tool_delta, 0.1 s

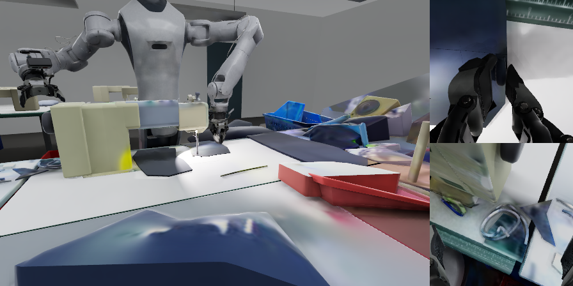R -615 78 819, 57 59 -57, -71 2 -70, 121. L 23 291 1067, 0 100 0, 87 0 50, 8. Camera 308, 0 27 96, 100 0 0

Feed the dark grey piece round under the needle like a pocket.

L499500500500500500492
